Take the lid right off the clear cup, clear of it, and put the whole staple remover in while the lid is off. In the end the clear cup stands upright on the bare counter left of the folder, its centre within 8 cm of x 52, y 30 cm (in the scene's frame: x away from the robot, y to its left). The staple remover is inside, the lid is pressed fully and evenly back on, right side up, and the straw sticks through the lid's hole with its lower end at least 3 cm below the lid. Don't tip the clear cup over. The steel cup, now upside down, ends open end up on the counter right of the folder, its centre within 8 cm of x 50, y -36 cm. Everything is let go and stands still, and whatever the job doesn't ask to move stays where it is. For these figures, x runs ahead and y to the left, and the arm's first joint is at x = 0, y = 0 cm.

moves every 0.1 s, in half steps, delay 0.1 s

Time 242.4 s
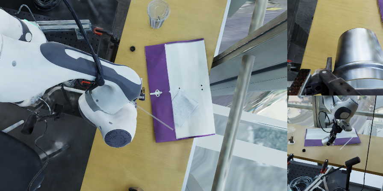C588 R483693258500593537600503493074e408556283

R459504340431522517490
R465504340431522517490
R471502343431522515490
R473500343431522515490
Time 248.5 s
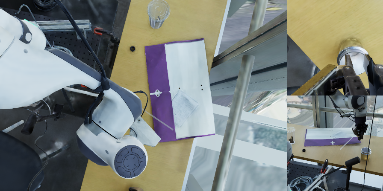C588 R483682210490599499561506421024e416560286

R562494547550550452500
R562492547544550448500
R562490547536552443500
R562492547526554441500
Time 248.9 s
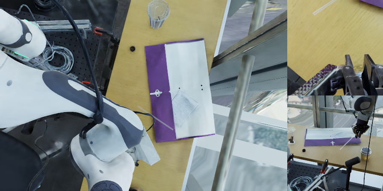C588 R493683214521596520535512407024e413560281

R556494548516556443500
R548492552508556444500
R538488554502552452500
R528488551498548460500
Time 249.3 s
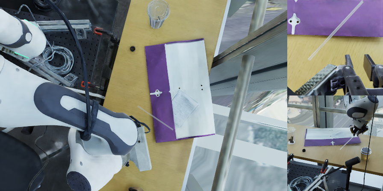C588 R502685217549586514512510401024e411560280

R522490547493544466500
R522494541491544470500
R522502537489544474500
R521504529489540478500
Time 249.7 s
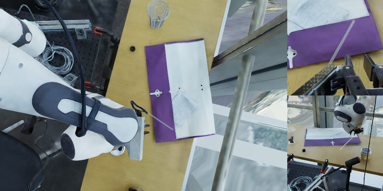C588 R507686222563577496488505401024e411559282

R517508525491532484500
R523516515491530486500
R526516509493524488500
R536524509489530488500
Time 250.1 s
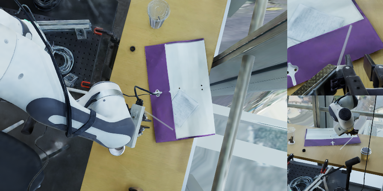C588 R509688226567572482471504404024e415560284

R544542512487538487500
R553556514485544485500
R555556514485540485500e636564658
R552552512485534485500e649590714
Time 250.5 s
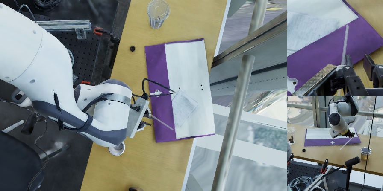C588 R511695228565569468454502411024e424564293

R548532508487524487500e618578685
R544510502491516488500e584562646
R538496500492510490500e550544596
R526494493496506490500
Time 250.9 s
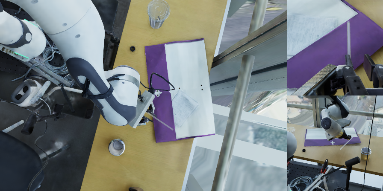C588 R515699231563566459447498415024e437571310

R511496482498506492500
R505496480500504492500
R505494486500504492500
R508496494502502492500
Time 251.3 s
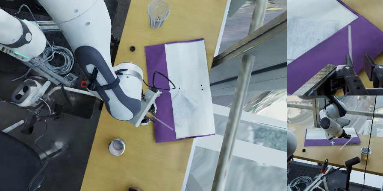C588 R516699229563565457446497416024e439574315

R510498498502502492500
R510498500502502492500
R510498500502502492500
R514504499502502492500
R516508497502502492500
R518510497502502492500
R518514495502502492500e521532525
R520518493502504492500e527538531
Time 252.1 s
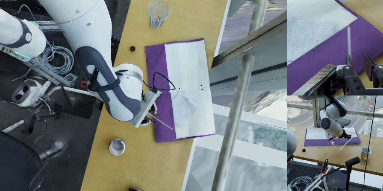C588 R516700228563564457446498416024e440575316

R520518495502502494500
R524522501
R524522501e525542529
R520518497e523540531
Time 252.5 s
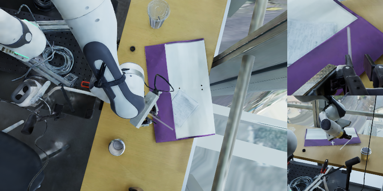C588 R518702227563564456445498417024e443580320

R520516497
R520520499
R520520499
R500500500500500500500
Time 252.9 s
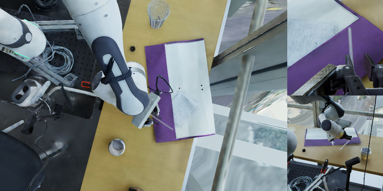C588 R519704227563564456445498417024e445583322

R500500500
hold
R500500506
R500502508
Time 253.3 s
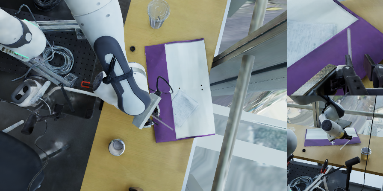C588 R520703226563564456445497417024e445584323

R500504508
R502508508
R504514506504500496500
R504518506506502496500
R504522506506500494500e511526518
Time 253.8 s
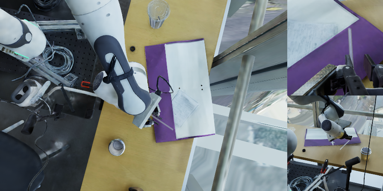C588 R519704226563564456444498417024e446585324

R508524506506500494500e513532525
R510522506504498494500
R508524506
R506524504
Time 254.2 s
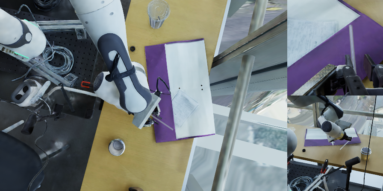C588 R520707227563564457444499417024e447588326

R506518500e511534524
R506516496e511536524
R506518498
R506522502
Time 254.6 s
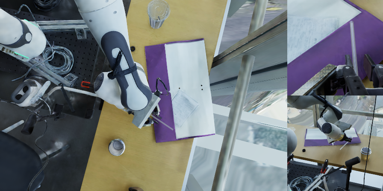C588 R520709227564564457444500417024e448591328

R506522502
R506518498e509536520
R508516496e509538522
R508520498
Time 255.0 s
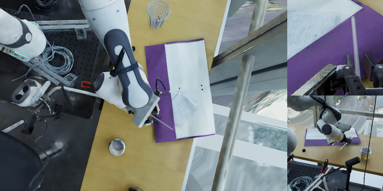C588 R520711227564564457444500417024e449594331

R508524500
R500500500500500500500
hold
hold
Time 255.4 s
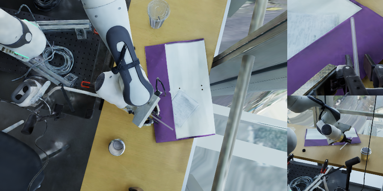C588 R520710227564563456444499417024e449596333

hold
hold
hold
R498504500
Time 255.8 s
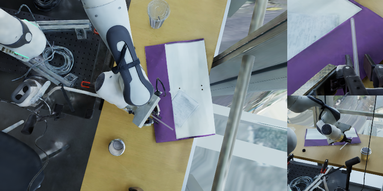C588 R520710227564563456444499417024e449596333

R498504500
R500504500500500500476
R500504502500500500476e502510510
R500502502500500500479e502510510
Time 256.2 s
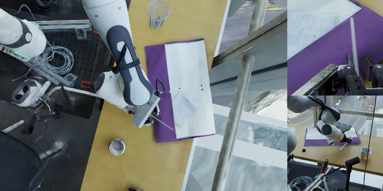C588 R520711227563564456443499418008e449597333

R502502502500500500489
R502502502500498500495
hold
hold
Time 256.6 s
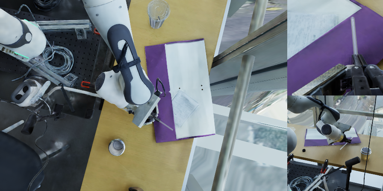C588 R520711227563564456443499418004e449597334

hold
hold
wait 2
R500488500
R500472502
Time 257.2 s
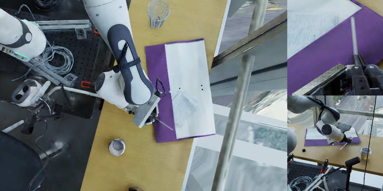C588 R520711227563564456444499417004e449597334

R500464502
R500460504e489478516
R498468506e489480514
R496476508
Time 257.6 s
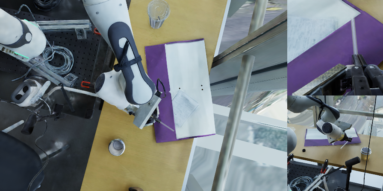C588 R520707226563564456444498417004e449597335

R496486508
R496490506
R496490504
R498490504
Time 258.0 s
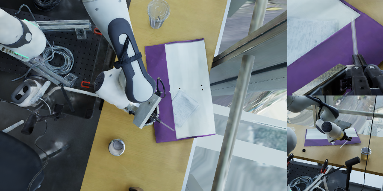C588 R520706226563564456444498417004e448596337

R498490504
R498490504
R498470504
R498448504
R499422512504498498496
R499402522508494496496
R496384550516482497496
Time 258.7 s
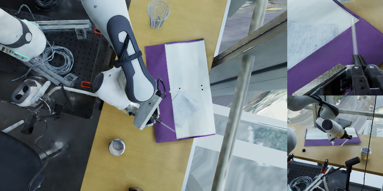C588 R521698227564565458447498415004e445589336

R493370574524470497496
R494360598534458497496
R491354614540452494496
R491350624544448494496
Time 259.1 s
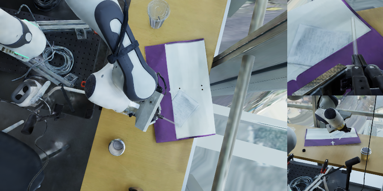C588 R521682237567571480464508407004e433571331

R491348630544446492496
R490360640546442496496
R492370646546440500496
R492392646544438508496
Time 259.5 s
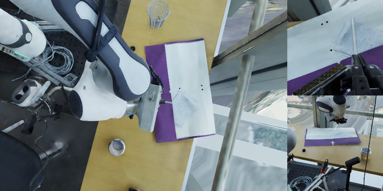C588 R521667254566574513489527404004e419555323

R494410642539438514496e430458447
R498430638533438519496e469482467
R505442630527438523496
R511456627519440529496
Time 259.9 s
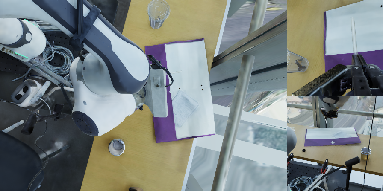C588 R517657277547574548516547413004e411550317

R517468625513440533496
R521486625500440538496
R523502625490440542496
R525514627476444545496
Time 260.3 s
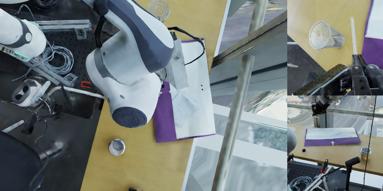C588 R515653299515576564532557424004e416552320

R527516631466446545496
R528514635454452542496
R530510635446458538496e547552576
R531506625443464530496e539550576
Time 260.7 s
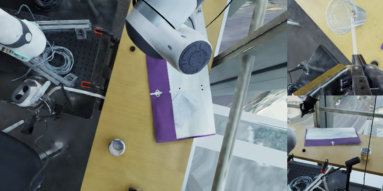C588 R514657324476587544538550422004e423559331

R531502617443470526496
R526504585455478516496
R526510557466482511496
R521518529480488505496
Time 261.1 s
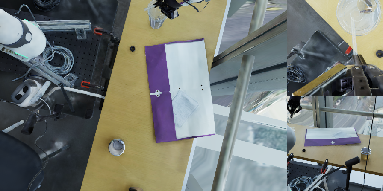C588 R514658337463591520542536417004e426564340

R518522511490492502496
R516520505
R514518503
R516508507
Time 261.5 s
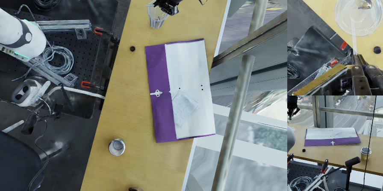C588 R513662337460590514542532415004e428567343

R518502507502496494496
R518500509504496494496
R520498509504496494496
R520498511504496494496
R520498511504496494496
R520498511504496494496
R520496511504496494496
R520496511504496494496
R520500509504496494496
R522504509502496494496
R520508509502496494496
R520512507502496496496
R520510507502496494496
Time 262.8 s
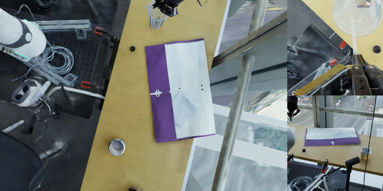C588 R513664337459590513542532415004e428568344

R520506509502496494496
R522502509502496494496
R522500509502496494496
R522500509502496494496
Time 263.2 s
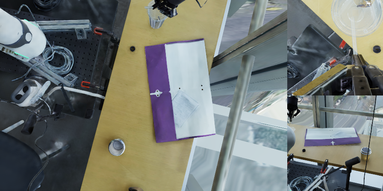C588 R513665337458590513542532415004e428568344

R522500509502496494496
R522500509502496494496
R522500509502496494496
R520500507502498494496
R516502503502498494496
R510502500
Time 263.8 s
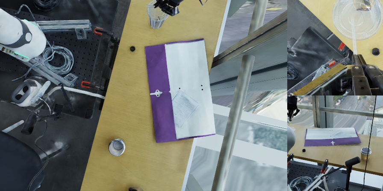C588 R515664338460591512544531415004e429568344

R506502500
R504502500
hold
hold
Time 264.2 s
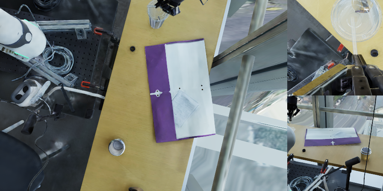C588 R515665338461591512544530415004e429568344

hold
hold
hold
hold
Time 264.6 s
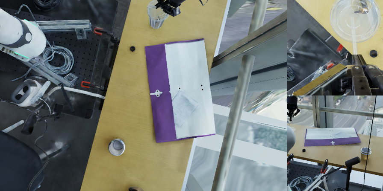C588 R516665338461591513544531416004e429569344

hold
R496502502
R494506502502502502496
R492510500
R492514498500502504496
R490516498
R492518498
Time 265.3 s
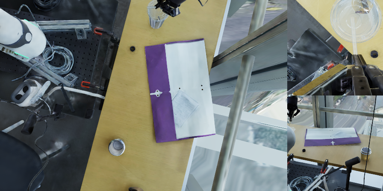C588 R515666338460591513544531416004e429569344

R490518498498500504496
R492518498
R494520498496500506496
R496520500494500506496
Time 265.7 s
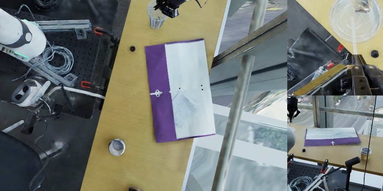C588 R514668338459590512544531416004e430570344

R500522502492500506496
R504520506490500508496
R506514504490502506496
R508512506488502507496
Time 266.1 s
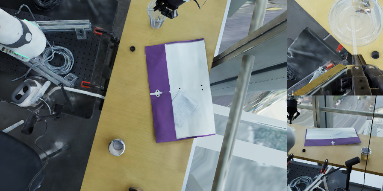C588 R514671339457590510544531416004e431572345

R506510504488504507496
R504508504488504509496
R502508504488504509496
R502508504488504511496
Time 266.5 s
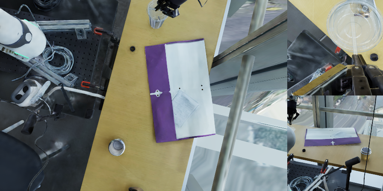C588 R516674340456590507544528415004e433575347

R502506504488504509496
R502506504486504509496
R502508504486504511496
R500506504486502511496
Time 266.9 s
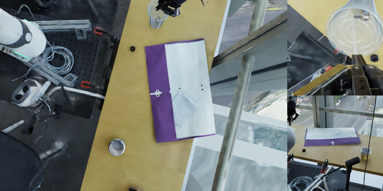C588 R517675341455589505543527414004e435578348

R500508502486502511496
R502508500484502509496
R500506500484502509496
R500506500484502509496
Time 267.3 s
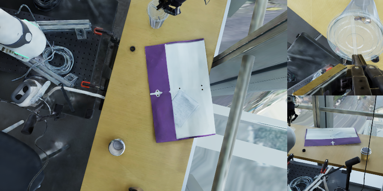C588 R518677343453588502543525413004e437581348

R500506502484502511496
R500504500484504509496
R502506500484504509496
R502506500484502509496
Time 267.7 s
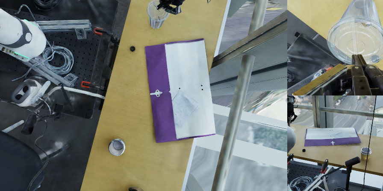C588 R518679344451587499542523412004e439585349

R502506500484502509496
R502506500484502511496
R502508500484502511496
R502506500484502509496
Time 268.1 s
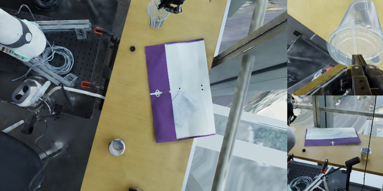C588 R519681345449586497541521411004e440588349

R500502496486502507496
R498496496488502505496
R494492494490502506496
R494490494490502506496
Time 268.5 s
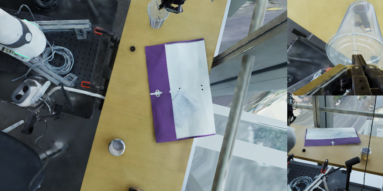C588 R520682346448585495541520411004e442591349

R492490494490502506496e504514506
R492492494490502506496
R492492494490502506496
R492494496490502504496
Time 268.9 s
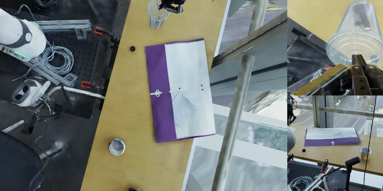C588 R520682345447585495541520411004e442592349

R494492496492502504496
R492492496492502504496
R492492496492502504496
R492492496492502504532
R492492496492502504532
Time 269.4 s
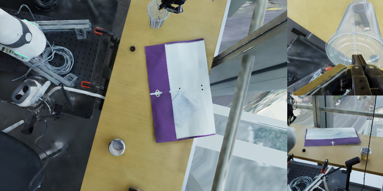C588 R520682345447585494541520411006e442592349

R492492496492502504530
R494494498492502504520
R496496500494502502511
hold
